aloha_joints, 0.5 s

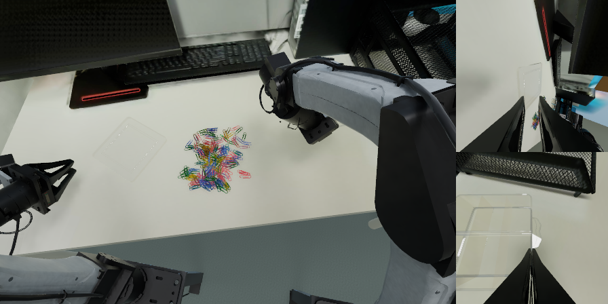R joints 28 121 86 -53 40 87, 402 -138 49, 32 -55 -77, -86 -51 0, 3. L joints 75 93 44 -41 59 3, 202 428 76, 83 -21 -52, 49 -20 85, 23. Camera 62 1 553, 43 14 -89, 16 -98 -7
[1.310, 1.622, 0.774, -0.708, 1.023, 0.050, 0.24, 0.494, 2.115, 1.499, -0.919, 0.690, 1.517, 0.03]

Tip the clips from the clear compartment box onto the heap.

[1.310, 1.622, 0.774, -0.708, 1.023, 0.050, 0.25, 0.503, 2.139, 1.478, -0.892, 0.761, 1.533, 0.00]
